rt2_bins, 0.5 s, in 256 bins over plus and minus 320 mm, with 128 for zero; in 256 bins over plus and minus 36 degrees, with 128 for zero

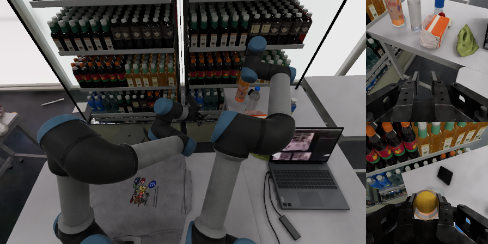R 897 -405 298, 48 -14 -87, -29 -96 0, 32. L 603 -133 221, 34 -66 -67, -89 -46 0, 20. Camera -54 -59 987, 64 3 -77, 2 -100 -2

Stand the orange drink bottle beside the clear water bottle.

0 121 133 123 128 128 128 255 128 128 128 128 128 128 195
